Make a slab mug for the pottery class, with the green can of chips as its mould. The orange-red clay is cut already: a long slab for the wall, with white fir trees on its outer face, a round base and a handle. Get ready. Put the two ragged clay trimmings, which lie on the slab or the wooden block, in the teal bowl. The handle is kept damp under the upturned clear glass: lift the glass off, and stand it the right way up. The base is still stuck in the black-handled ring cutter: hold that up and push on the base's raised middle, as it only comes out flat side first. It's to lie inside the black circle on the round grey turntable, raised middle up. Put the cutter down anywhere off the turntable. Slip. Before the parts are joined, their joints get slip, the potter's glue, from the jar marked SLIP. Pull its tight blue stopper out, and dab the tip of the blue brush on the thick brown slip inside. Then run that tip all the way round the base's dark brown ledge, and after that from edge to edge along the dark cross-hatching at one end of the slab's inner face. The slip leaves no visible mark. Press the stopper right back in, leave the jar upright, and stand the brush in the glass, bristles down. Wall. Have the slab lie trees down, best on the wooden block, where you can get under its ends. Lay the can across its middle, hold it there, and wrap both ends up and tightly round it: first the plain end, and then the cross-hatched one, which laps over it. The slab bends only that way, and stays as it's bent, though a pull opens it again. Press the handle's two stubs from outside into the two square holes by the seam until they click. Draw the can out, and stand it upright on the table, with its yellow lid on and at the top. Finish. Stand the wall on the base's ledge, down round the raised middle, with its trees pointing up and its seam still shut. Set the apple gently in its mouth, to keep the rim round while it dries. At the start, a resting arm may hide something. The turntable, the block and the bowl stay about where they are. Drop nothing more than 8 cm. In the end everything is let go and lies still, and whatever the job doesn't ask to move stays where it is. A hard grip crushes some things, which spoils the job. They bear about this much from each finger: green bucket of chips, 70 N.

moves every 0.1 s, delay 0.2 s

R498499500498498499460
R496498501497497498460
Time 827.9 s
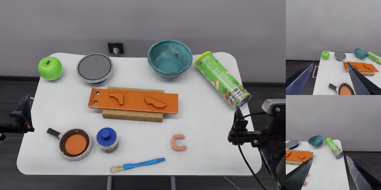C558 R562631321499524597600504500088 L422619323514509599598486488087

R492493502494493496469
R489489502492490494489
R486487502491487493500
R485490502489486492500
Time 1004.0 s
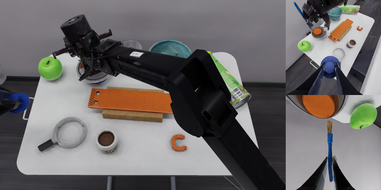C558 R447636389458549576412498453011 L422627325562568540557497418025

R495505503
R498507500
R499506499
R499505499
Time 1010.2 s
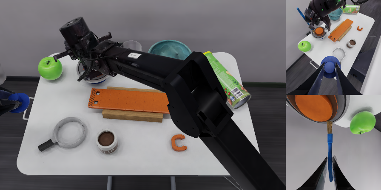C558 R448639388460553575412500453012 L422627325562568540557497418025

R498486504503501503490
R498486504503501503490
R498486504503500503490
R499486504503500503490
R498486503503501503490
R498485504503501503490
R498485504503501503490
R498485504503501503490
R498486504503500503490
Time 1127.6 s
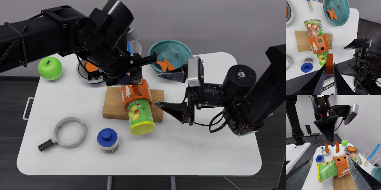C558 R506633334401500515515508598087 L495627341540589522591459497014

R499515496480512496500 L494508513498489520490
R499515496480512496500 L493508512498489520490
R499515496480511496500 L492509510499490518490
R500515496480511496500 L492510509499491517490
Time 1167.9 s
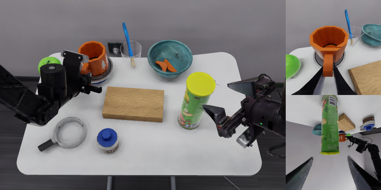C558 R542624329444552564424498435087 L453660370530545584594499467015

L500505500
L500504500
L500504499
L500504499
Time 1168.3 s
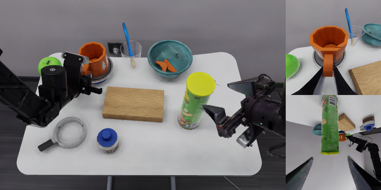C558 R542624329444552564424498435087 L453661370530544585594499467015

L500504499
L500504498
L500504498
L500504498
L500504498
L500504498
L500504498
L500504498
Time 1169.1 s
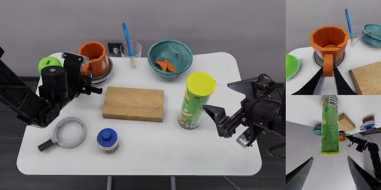C558 R542624329444552564424498435087 L453661370530543585594499467015

L500503498
L500503498
L500503498
L500503498
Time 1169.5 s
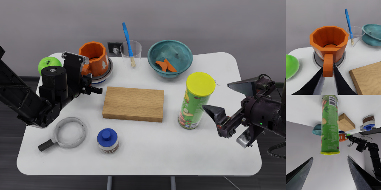C558 R542624329444552564424498435087 L453661370530543585594499467015

L500503498
L500503498
L500503498
L500503498
L499502499
L499502499
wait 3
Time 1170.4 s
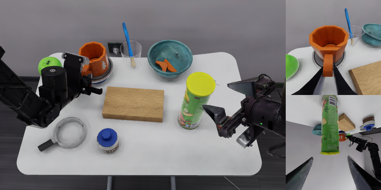C558 R542624329444552564424498435087 L453661370531543585594499466015

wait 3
L499501500500500500531
L500501500500500500531
L500500500500500500524
L501495503502500499506
L501494503
L501494504
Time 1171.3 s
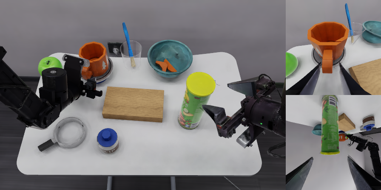C558 R542624329444552564424498435087 L453663369531545584594499466044

L500494504
L501494504
L501493504
L501493504
L501493504
L501493504
L500493504
L499489499
L497484494
L493473483
L490467474
L485469476498498500540
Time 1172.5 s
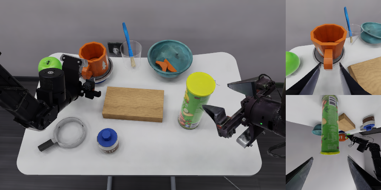C558 R542624329444552564424498435087 L452660367531544584594499466044

L481474481495497501540
L473489494490494502529
L469500504486492503510
L466508511484490503500
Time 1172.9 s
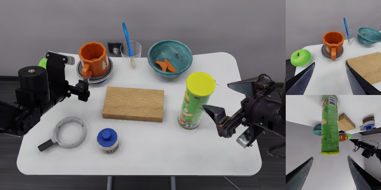C558 R542624329444552564424498435087 L446648359529546584595499468080

L466508514483489502500
L477506509488493501500
L478508508488493502500
L477508509488493502500
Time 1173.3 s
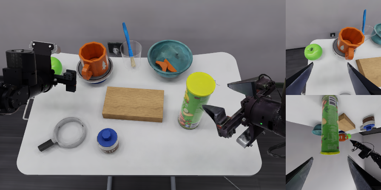C558 R542624329444552564424498435087 L434649364517561577598497481086

L477506511489492502500
L480505507490493502500
L483505506492494501500
L485504506493495501500
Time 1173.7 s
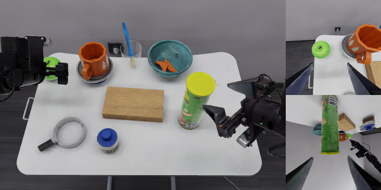C558 R542624329444552564424498435087 L426652368510571569599497489086

L488503505494496501500
L490501504495497501500
L492501503497497501500
L492501503497497501500
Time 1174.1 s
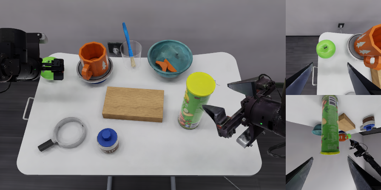C558 R542624329444552564424498435087 L421653370506577563600497494086

L492501503497497501500
L492500504497497501500
L493500503497497501500
L496500502
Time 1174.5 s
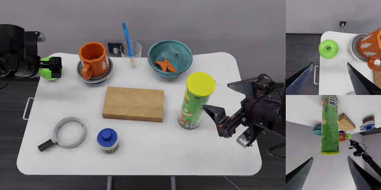C558 R542624329444552564424498435087 L419654372504580561600497497086

L497499501
L498499501
L498499501
L498498501
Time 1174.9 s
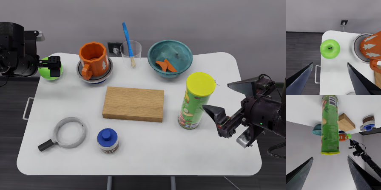C558 R542624329444552564424498435087 L418654372503581559600498498086

L498498502
L498498501
L498498501
L499499501
L499499501
L499499501
L498499501
L498498501
L499499501
hold
L499499501
L499498501
L499498501
L499502504
L498506507
L497512514
L497516520
L498517520
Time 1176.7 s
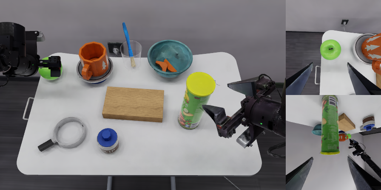C558 R542624329444552564424498435087 L417656373502581558600498499086

L499515517
L499512514
L499505510
L500504508
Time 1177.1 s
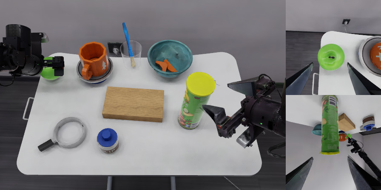C558 R542624329444552564424498435087 L417663379502582558600498500086

L500504509
L500506508
L500505507
L500504507
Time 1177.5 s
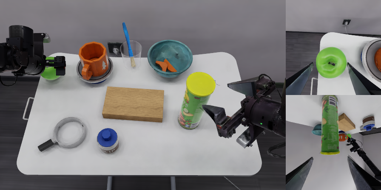C558 R542624329444552564424498435087 L416666382502581558600498500086

L500504507
L500504507
L500502505
L500500504501501500473
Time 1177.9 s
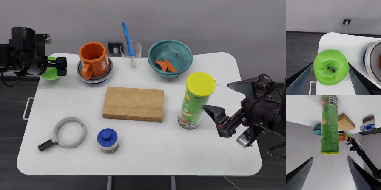C558 R542624329444552564424498435087 L416669383501582558600498500086

L500498503501501500473
L500498502501501500480
L500498502501500500480
L501498502501500500481
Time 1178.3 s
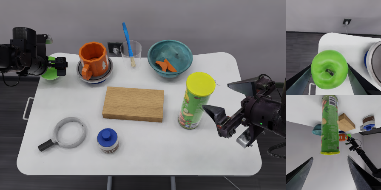C558 R542624329444552564424498435087 L416670384502581558600498500080

L501498502
L500498502
L500498502
L500498502
L500498502
L500498502
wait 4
L500492500
L500484500
L500465500
L500450501
L501442499
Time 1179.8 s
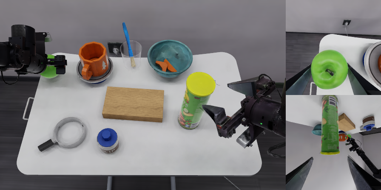C558 R542624329444552564424498435087 L416666384502581558600498500080

L503443497499501500490
L516455495498504500490
L529464495498506500490
L538479495498508500490
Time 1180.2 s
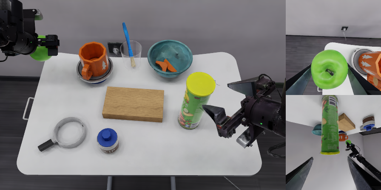C558 R542624329444552564424498435087 L417645386502580560600498499080

L539486496498508500490
L537490497498508501490
L523494498499505501490
L523497497499505500490
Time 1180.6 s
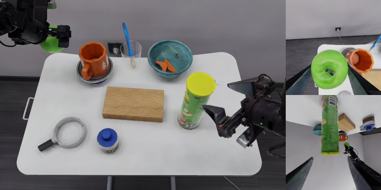C558 R542624329444552564424498435087 L431636386509580559599498488080

L528496498498506500490
L538493499499508500490
L527496498499506500490
L523499497498505501490
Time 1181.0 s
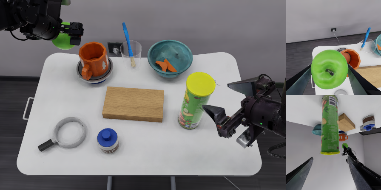C558 R542624329444552564424498435087 L441633386513580558598498480080

L523499498498505501490
L528498498499506500490
L519499497499504500490
L511506498499502500490
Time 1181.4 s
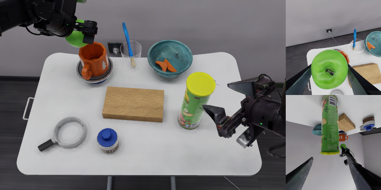C558 R542624329444552564424498435087 L452631386517580557596499473080

L508511498499502500490
L507511499
L505510499
L502509500
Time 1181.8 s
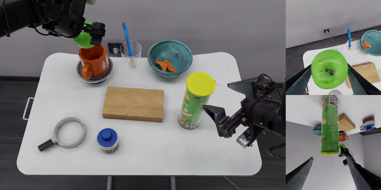C558 R542624329444552564424498435087 L456633386519581556595498470080

L501510500
L501510499
L500508499
L500508499
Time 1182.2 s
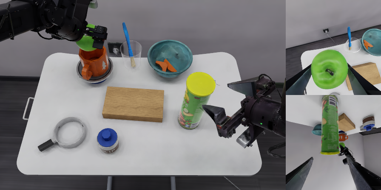C558 R542624329444552564424498435087 L457636386519581556595498470080

L501508499
L500507499
L500504500
hold
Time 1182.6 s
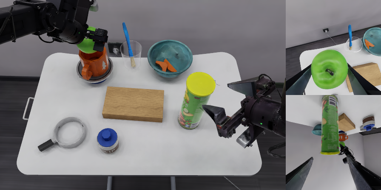C558 R542624329444552564424498435087 L457638385519581556595498470080

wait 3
L501502499
L501503498
L501505497
L502507496
